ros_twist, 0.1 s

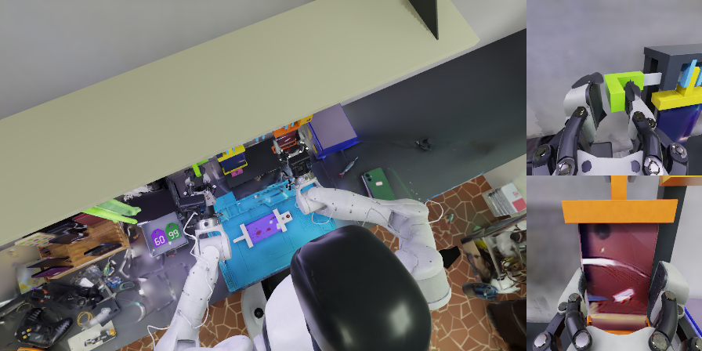R 543 -156 220, 95 0 31, 0 -100 1, 81. L 517 163 324, 94 -20 26, -21 -98 -1, 22. Camera 190 89 1228, 24 -11 -96, -41 -91 0

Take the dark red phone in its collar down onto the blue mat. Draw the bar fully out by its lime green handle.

right_twist: {linear: {x: 0.000, y: 0.000, z: 0.000}, angular: {x: 0.00, y: 0.00, z: 0.00}}
right_gripper: {position: 0.061}
left_twist: {linear: {x: 0.003, y: 0.123, z: -0.001}, angular: {x: -0.01, y: -0.01, z: -0.02}}
left_gripper: {position: 0.021}
